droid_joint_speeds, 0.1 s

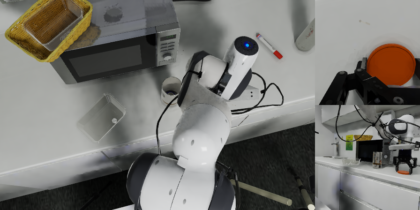R joints -6 17 -30 -115 11 128 -33, 489 -342 4, 0 0 -100, 16 99 0, 76. Camera 140 -8 1050, 31 -7 -95, -22 -97 0

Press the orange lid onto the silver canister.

[0.07, -0.28, -0.05, 0.09, -0.19, -0.31, 0.16, 0.31]
